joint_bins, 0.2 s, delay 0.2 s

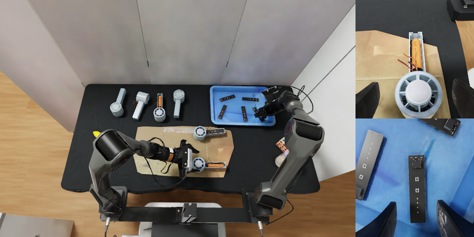R joints -17 119 -79 15 43 -52, 427 -396 48, 23 11 -97, 42 -91 -1, 40. L joints -46 109 -34 58 -45 -19, 160 -48 84, -2 -84 -54, -100 2 0, 78. Camera -110 30 1013, 46 1 -89, 2 -100 0

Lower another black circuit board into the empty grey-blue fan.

128 131 129 129 124 127 98 128 128 128 128 128 128 197
